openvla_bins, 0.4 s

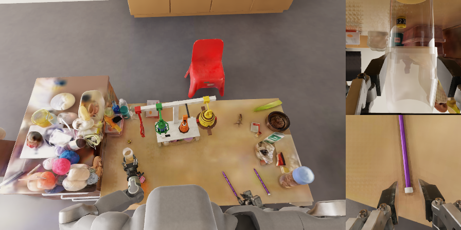R 420 515 1304, -21 0 98, 90 -38 19, 28. L -300 272 1398, -28 -62 73, -95 27 -14, 53. Camera 1451, -1 -46 -89

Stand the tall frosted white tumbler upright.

128 128 128 128 128 128 81 128 128 128 128 128 128 125
